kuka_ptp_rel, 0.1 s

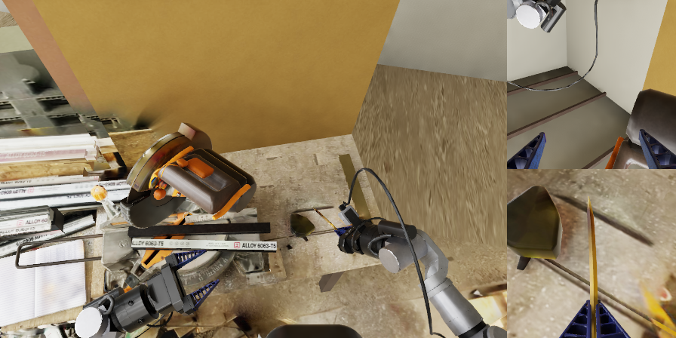R joints -35 -54 28 -93 -67 52 -104, 500 -198 47, 51 45 -74, 66 -76 -1, 6. L joints 13 46 9 -114 149 57 0, 323 166 283, 44 -89 15, 90 43 -10, 80. Camera 67 56 1196, 50 0 -87, -1 -100 -1

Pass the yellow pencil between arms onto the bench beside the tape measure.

R: PTP_REL {A1 0.05, A2 0.33, A3 0.22, A4 0.80, A5 0.21, A6 -0.48, A7 -0.37}
R: GRIP(0.0)
L: GRIP(79.8)
